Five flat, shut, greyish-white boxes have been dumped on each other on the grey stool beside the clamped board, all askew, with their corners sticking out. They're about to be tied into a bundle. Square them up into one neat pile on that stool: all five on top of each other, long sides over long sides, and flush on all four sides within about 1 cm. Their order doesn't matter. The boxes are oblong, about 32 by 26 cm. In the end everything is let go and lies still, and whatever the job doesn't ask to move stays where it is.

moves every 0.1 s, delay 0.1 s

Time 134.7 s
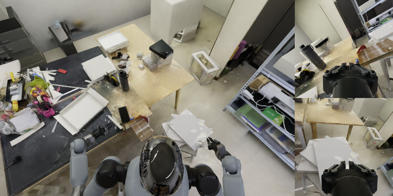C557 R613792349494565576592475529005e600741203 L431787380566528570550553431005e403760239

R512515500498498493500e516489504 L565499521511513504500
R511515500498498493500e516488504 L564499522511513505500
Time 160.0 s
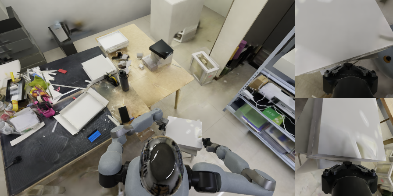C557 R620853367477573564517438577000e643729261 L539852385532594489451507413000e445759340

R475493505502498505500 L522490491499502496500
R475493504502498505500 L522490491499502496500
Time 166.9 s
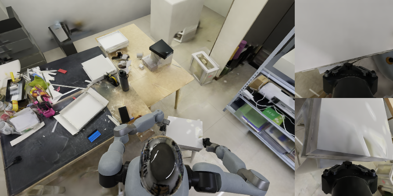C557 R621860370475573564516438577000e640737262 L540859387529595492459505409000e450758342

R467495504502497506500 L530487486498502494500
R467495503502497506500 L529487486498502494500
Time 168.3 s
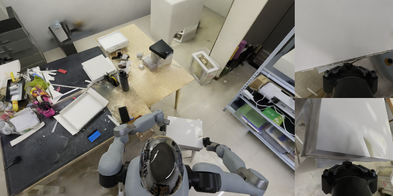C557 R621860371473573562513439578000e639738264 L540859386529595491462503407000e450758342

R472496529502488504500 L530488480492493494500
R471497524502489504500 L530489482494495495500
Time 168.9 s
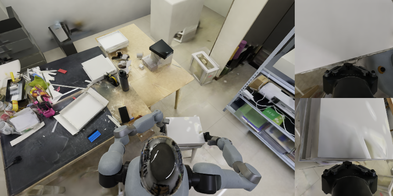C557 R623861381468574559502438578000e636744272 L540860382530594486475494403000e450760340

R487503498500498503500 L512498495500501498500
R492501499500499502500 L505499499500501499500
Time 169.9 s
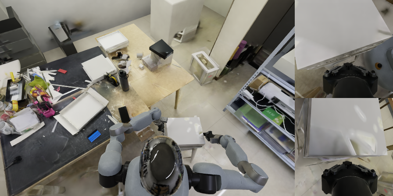C557 R627850379471580553503445584000e641734269 L536849382533593482464495407000e441755344

R504428505492499500540 L498431501504513488540
R505434504493499500540e508474495 L496438500504512488540
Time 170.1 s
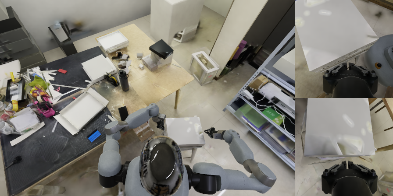C557 R628836379471583547503452587016e644726268 L535835382539590481455500411017e434751345

R507440505494499500540e505482496 L495443500504511489540
R505455503495500500540 L495457500503508492540
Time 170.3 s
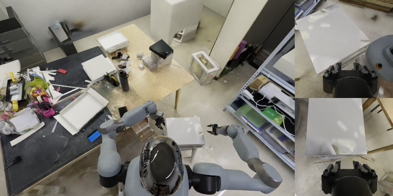C557 R630824379470586542503457590044e646721267 L534823382544587479448506415045e428748346

R506465504497500500540 L497467500503506494540
R502481502499500500537 L499483499501503497534e491489504
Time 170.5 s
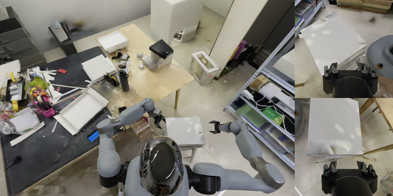C557 R631816380470587539503460592071e646719267 L533815382548585478444511418073e424746346

R501492502500500500524 L500494500500501499521e496491504
R499498500500499500512 L500501500500500501510
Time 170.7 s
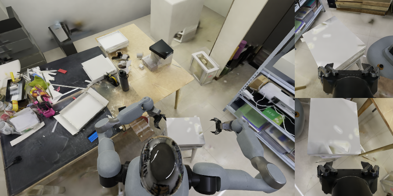C557 R631813380470587538503461592094e646718267 L533812382549584478443512419095e423744347

R499499501 L499501500
L500500501
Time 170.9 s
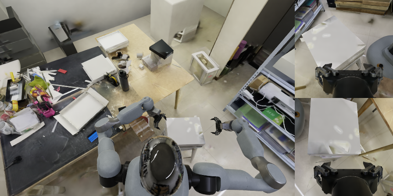C557 R632813380470588538502461592101e646718267 L532812382549584478443512419101e423744347

hold
hold
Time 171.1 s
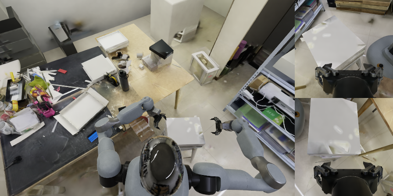C557 R631813380470587538502461592101e646718267 L532812382549585478443512419101e423743347

hold
hold
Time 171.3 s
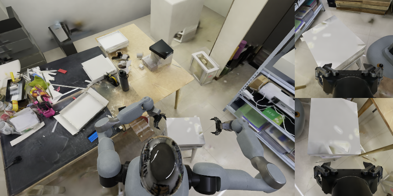C557 R631813380470587538502461592101e646718267 L532812383549585478443512419101e423743347

hold
hold
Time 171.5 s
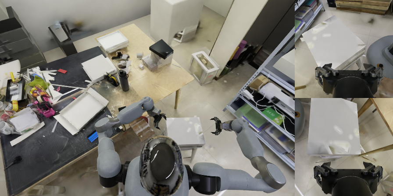C557 R631813380470587538502461592101e646718267 L532812382549584478443512419101e423744347

hold
hold
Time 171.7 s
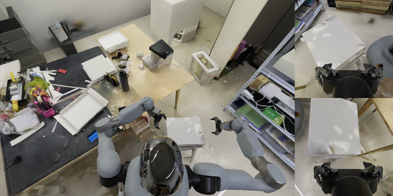C557 R631813380470587538502461592101e646718267 L532812382549585478443511419101e423744347

hold
hold
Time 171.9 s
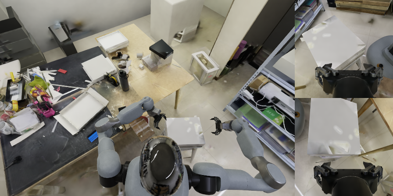C557 R631813380470587538502461592101e646718267 L532812382549585478443511419101e423744347

hold
hold
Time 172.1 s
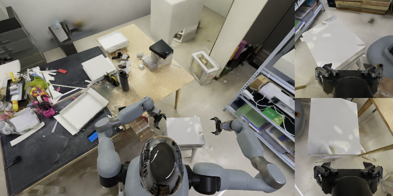C557 R631813380470587538502461592101e646718267 L532812382549585478443511419101e423744347

hold
hold
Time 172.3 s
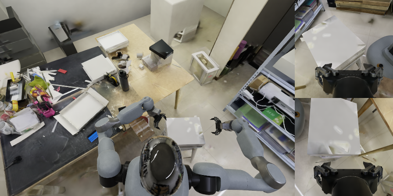C557 R631813380470587538502461592101e646718267 L532812382549585478443511419101e423744347

done
